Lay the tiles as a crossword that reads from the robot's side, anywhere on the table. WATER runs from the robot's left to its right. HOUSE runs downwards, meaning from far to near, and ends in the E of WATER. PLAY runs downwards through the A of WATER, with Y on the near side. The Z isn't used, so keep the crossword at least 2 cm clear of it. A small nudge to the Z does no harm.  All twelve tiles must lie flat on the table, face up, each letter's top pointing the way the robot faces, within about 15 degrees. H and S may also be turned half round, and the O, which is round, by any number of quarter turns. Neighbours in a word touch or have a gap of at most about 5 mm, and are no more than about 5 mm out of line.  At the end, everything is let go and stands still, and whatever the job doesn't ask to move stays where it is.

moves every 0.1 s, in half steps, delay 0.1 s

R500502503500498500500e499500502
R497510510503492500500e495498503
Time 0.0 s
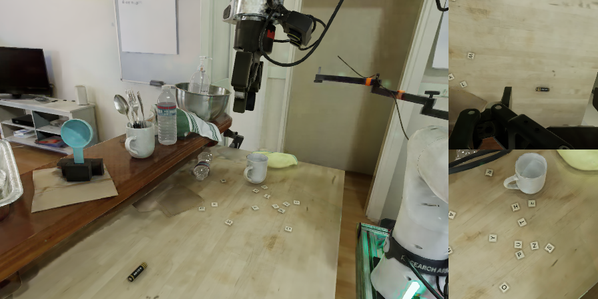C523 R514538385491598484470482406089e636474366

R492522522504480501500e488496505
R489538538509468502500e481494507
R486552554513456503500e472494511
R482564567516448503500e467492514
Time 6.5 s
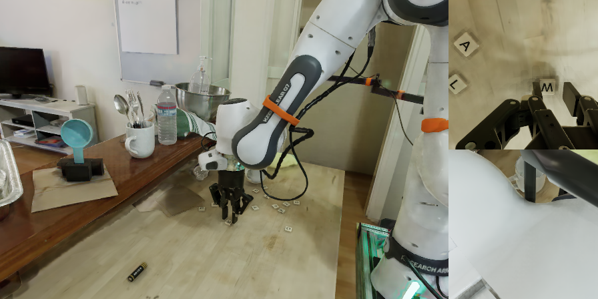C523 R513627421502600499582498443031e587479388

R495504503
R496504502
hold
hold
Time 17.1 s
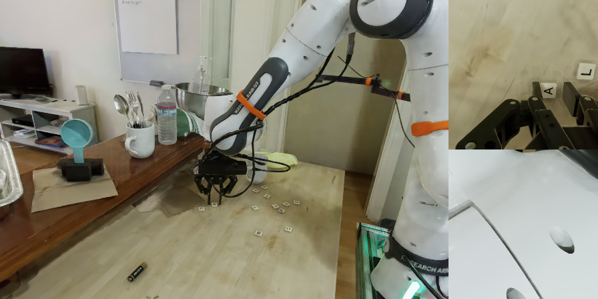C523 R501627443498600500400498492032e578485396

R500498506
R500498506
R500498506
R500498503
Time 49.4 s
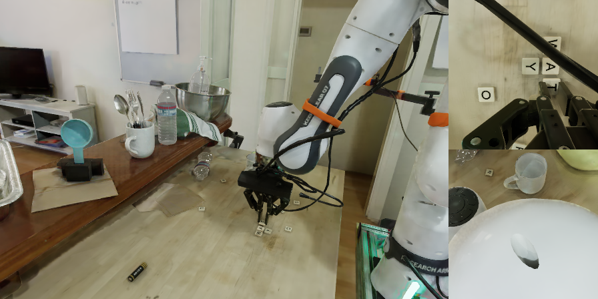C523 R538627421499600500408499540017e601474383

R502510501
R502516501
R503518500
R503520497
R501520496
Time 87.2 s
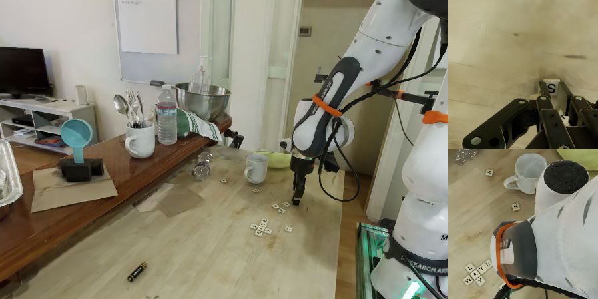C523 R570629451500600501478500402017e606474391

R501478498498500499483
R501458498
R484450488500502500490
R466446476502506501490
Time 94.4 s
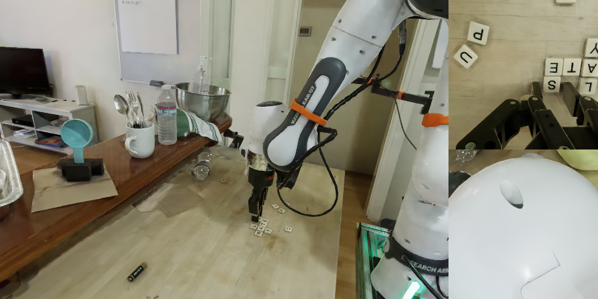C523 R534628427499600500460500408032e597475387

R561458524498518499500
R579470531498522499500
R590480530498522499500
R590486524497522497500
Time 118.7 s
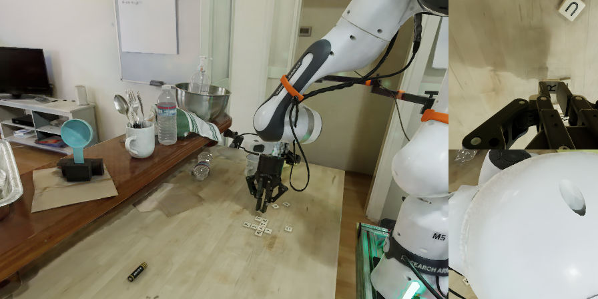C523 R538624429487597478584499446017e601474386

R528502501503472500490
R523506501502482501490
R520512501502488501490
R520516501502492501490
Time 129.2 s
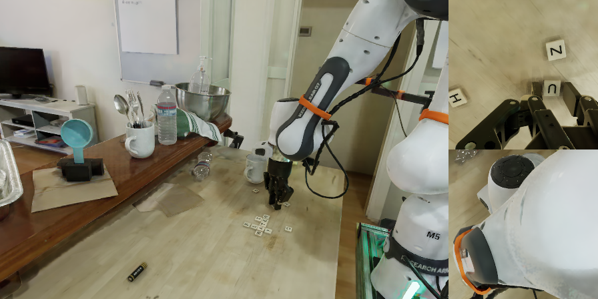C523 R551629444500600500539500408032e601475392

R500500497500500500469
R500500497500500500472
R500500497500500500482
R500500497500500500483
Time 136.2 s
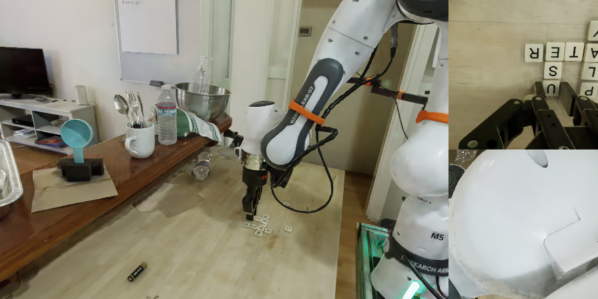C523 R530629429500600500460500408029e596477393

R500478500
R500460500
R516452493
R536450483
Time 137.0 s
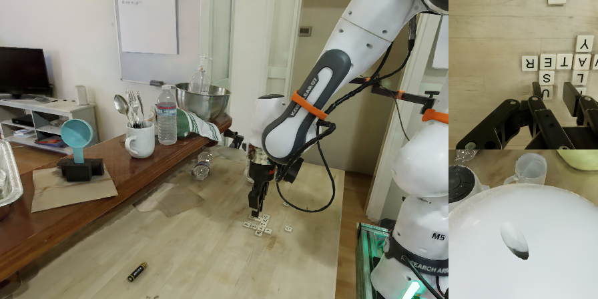C523 R535624426498600499459499409032e600474382

R584486461
R577486466
R569490469
R559496474
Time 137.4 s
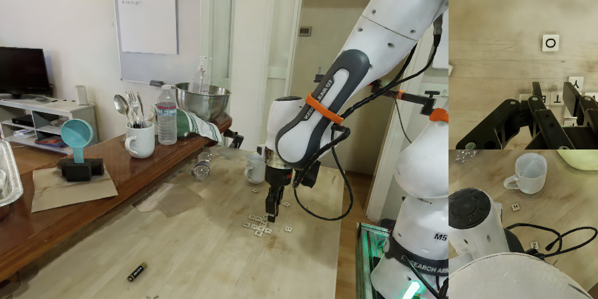C523 R546624420500600500459500409032e605472372

R544496483
R536500486
R528500489
R523502488
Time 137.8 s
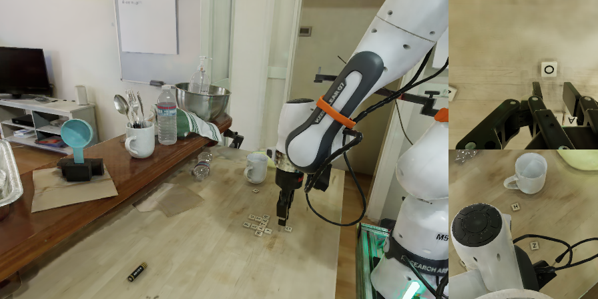C523 R553624417501600500459501409032e608472366

R518500492
R511504496
R506508500
R503514500
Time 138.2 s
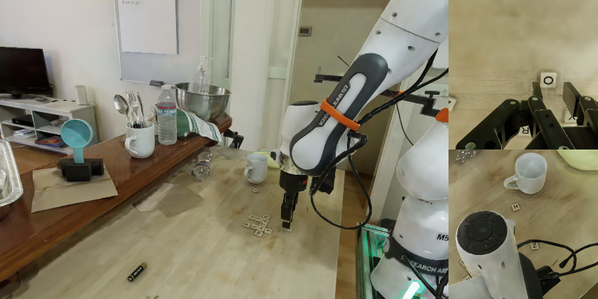C523 R555625416501600500459501409032e609472365

R501516498
R500514497
R500512497
R498508499
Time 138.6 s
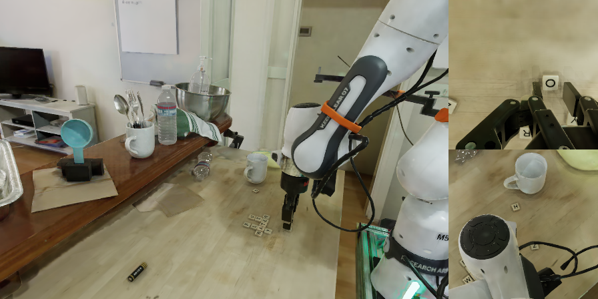C523 R555626416500600501459501409032e609472366

R498506499
R497504500
R497504500
R497504500
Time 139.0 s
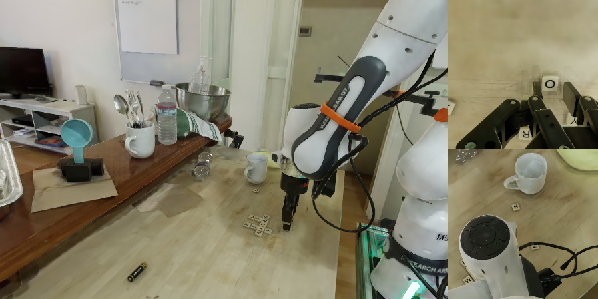C523 R555626416500600501460501408032e608472367

R497504500
hold
hold
R494500500
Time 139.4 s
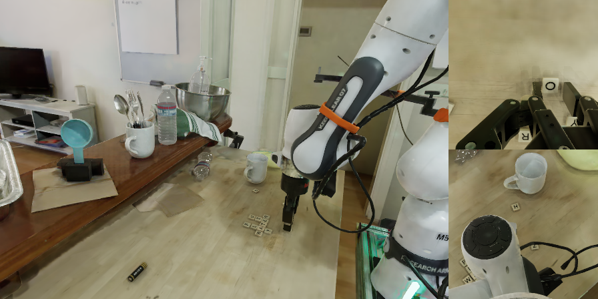C523 R556627416500600500461500408032e608472368

R494498500
R497498500
hold
hold
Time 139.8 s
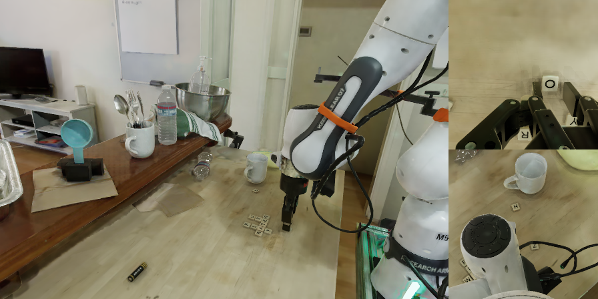C523 R555627416500600500461500408032e607472368

hold
R500506500
R500512500
R501512498
R501512498
R503510500
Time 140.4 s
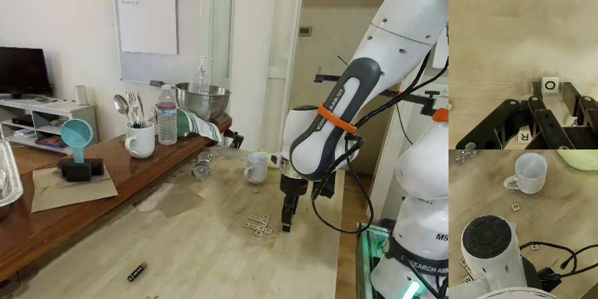C523 R555628416500600500461500408032e607472369

R503506500
R502504501
hold
hold
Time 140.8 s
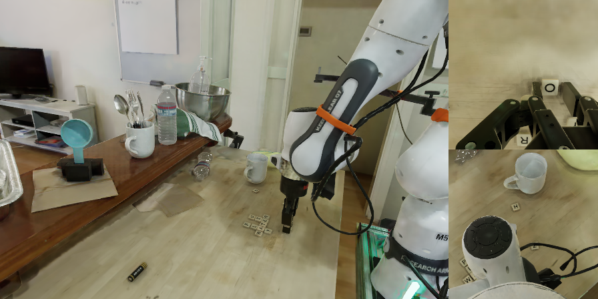C523 R555629416500600499461499408032e606472370

hold
hold
hold
R503502500501500498469
R503502500501500498469
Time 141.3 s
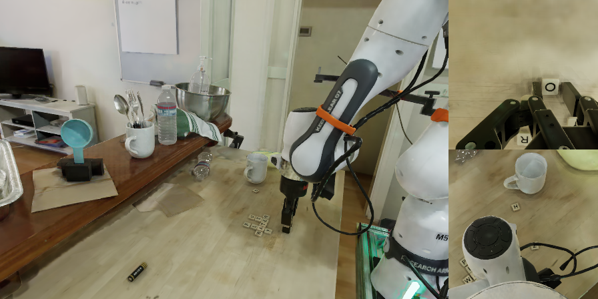C523 R555629416500600500461499408030e606472371

R503502500501500498473
R503500500500502500482
R501500498500502500483
R501500498500504500483
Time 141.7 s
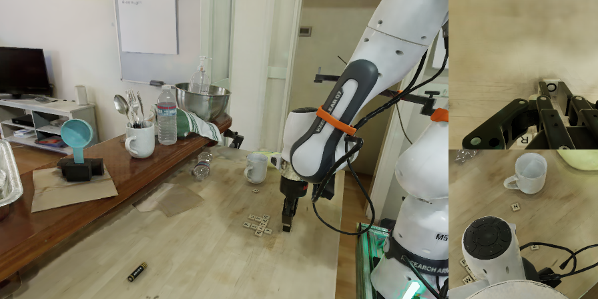C523 R555629416500600500462500408017e606472371

R501480498
R501460498
R485452508
R467446514
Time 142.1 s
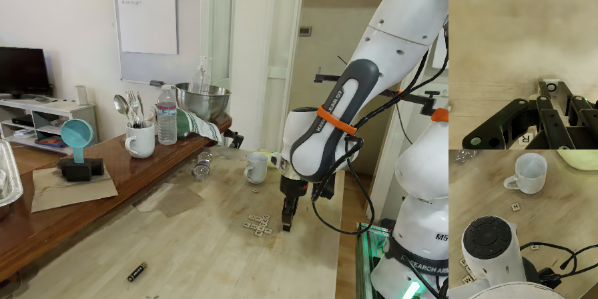C523 R555628416500600500461500408017e606472370

R441456523
R424468530
R419482533
R416492533494500498490
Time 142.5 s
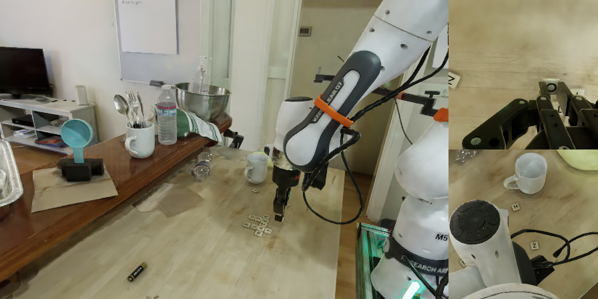C523 R548622420499600503460502408017e607472368

R419500530493500496490
R421504530490500497490
R427504527490502497490
R431502525493502496490
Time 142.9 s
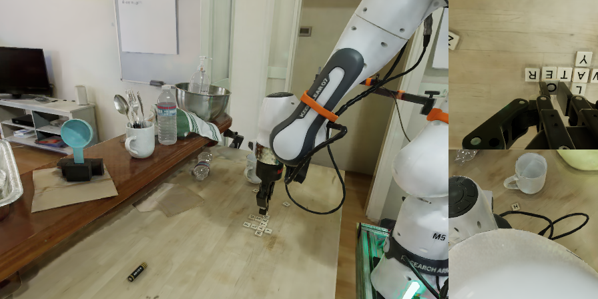C523 R537622426498600503461502408017e602473377

R439504522493502496490
R447506518494500495490
R461506511494500495490
R470506511494500495490
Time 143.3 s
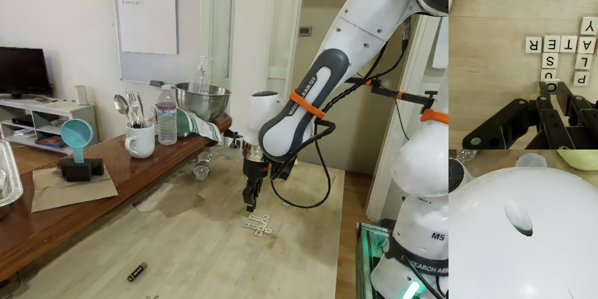C523 R529623429498600502461501408017e599474386

R475506510495502496490
R480506511495502496490
R485504508497500495490
R492508506497500495490
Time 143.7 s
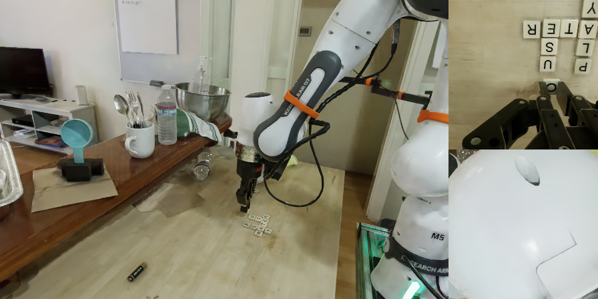C523 R525624431498600501460500408017e597476391

R498510506497500495490
R503514505497500495490
R503514505
R502510507
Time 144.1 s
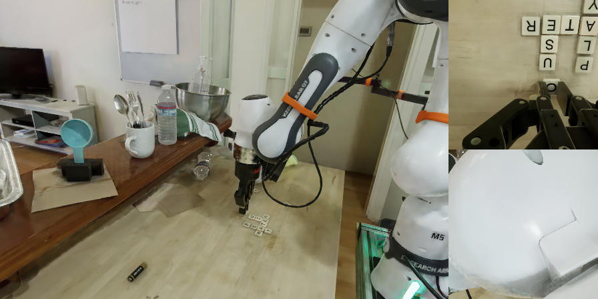C523 R524626431499600500460500408017e596477393

R499504507
R498500506
R498498506
R498498506
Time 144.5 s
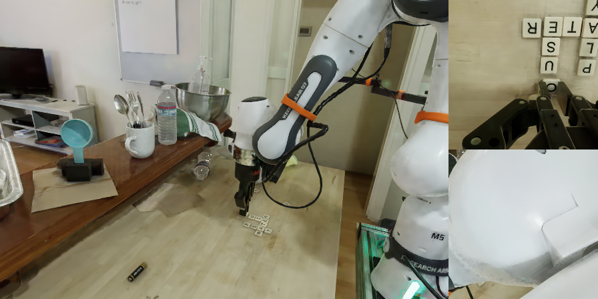C523 R524627431499600500460499408017e595477395

R498498506
R499498504
hold
hold
hold
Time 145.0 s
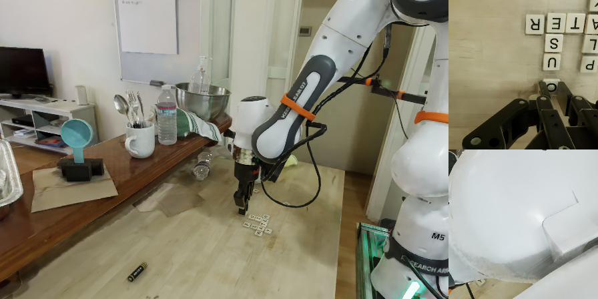C523 R524627432499600500460500408017e595477395

hold
hold
hold
hold
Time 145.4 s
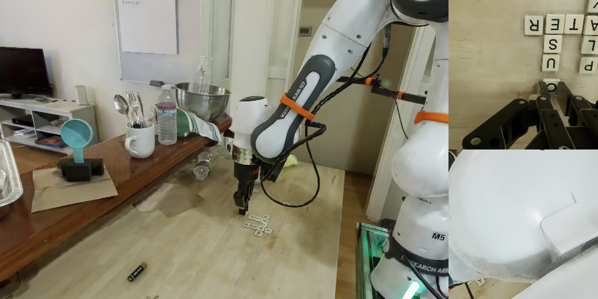C523 R524627431500600500460500408017e595477395

R503504500
R503510500
R503510500
R503512497
R504512495
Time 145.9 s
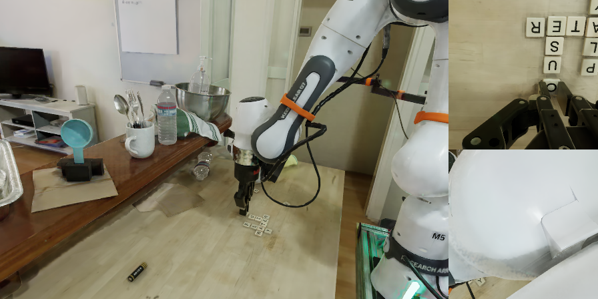C523 R525627431501600500460500408017e595478396

R503510497
R501506496
R500504497
R498504499
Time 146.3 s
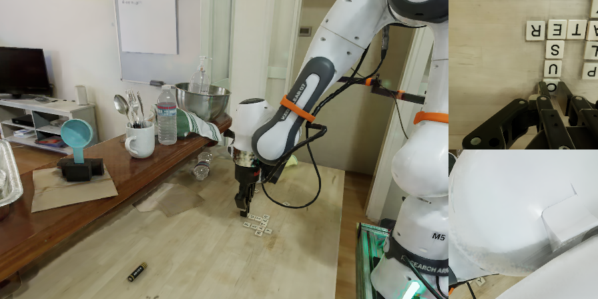C523 R525628431502600499460500408017e594478396

hold
hold
hold
hold
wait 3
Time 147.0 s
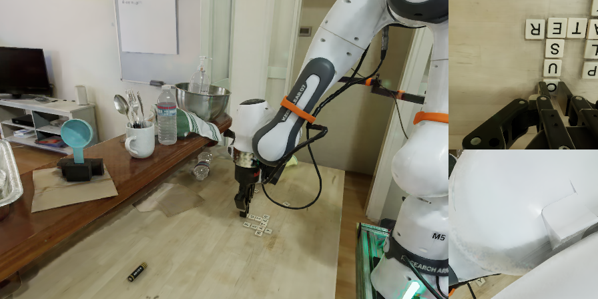C523 R525629431500600499460500408017e594478397

hold
hold
hold
R501498498500500500514
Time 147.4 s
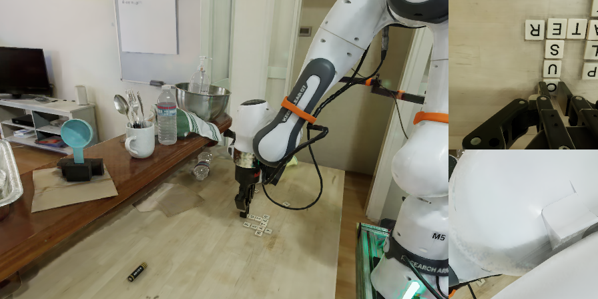C523 R525629431500600499460499408017e594478397

R501498498500500500514
R501498498500500500514
R500498500500500500506
R500478500
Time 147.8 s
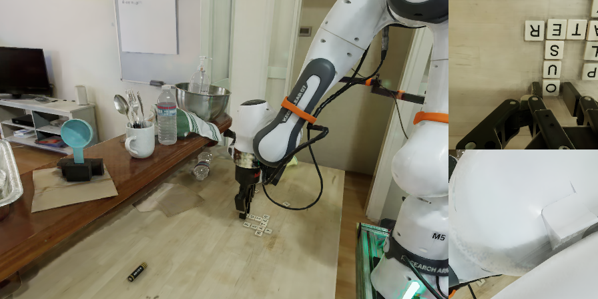C523 R525629431500600499460499408032e594478397

R500458500
R507452522503506505500
R517448541503512508500
R533460563505514510500
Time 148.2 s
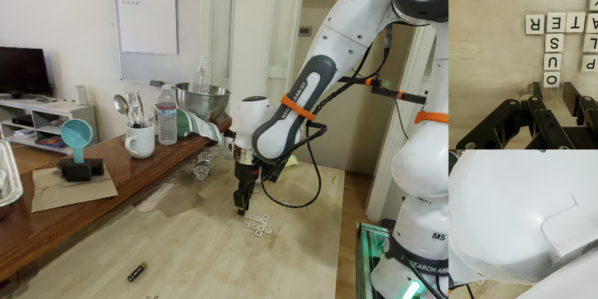C523 R524626433498600501458500409032e595477394

R540474579506514511500
R536486568505510510500
R534494571504512511500
R531496574505512512500
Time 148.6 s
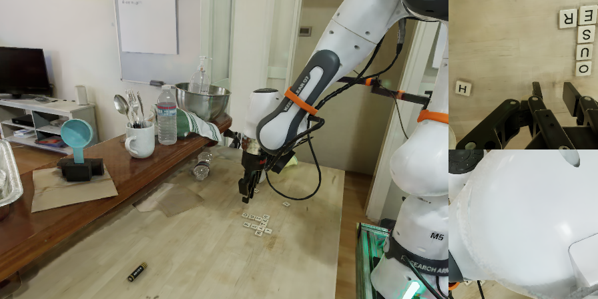C523 R529622443493600505450501413032e598476392

R530496579507514514500
R530498581505516515500
R527502576505516515500
R524504571505516515500
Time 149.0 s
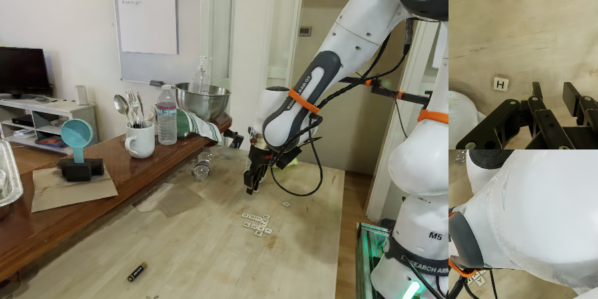C523 R533621455488599511442502419032e600476394

R515506547504510511500
R513512540505510510500
R511514536505510510500
R511514530505510510500
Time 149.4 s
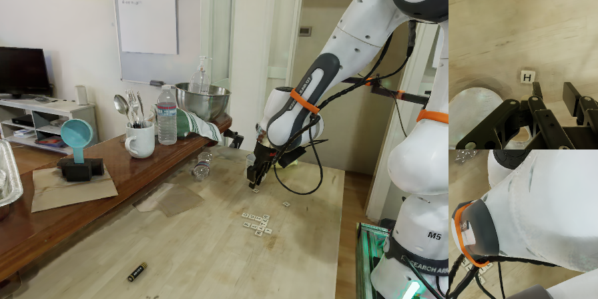C523 R536621463483597516436501423032e601477397

R511516528503512508500
R508518525503512508500
R505516522505512507500
R504516517503510505500
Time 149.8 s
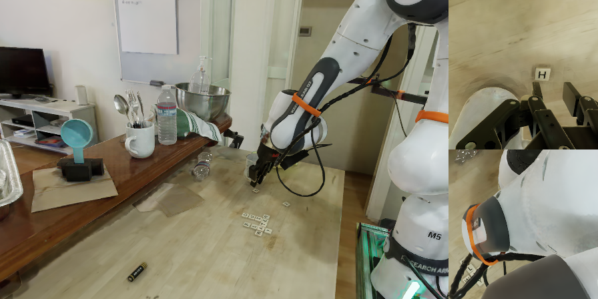C523 R537622467479596520432500427032e600477399

R501518508502506504500
R500522503
R499524502
R499526502
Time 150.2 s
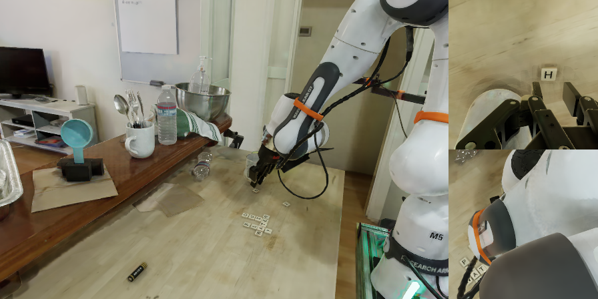C523 R538623469478595522429500429032e600478401

R499520502
R500516503
R499510504
R499508504
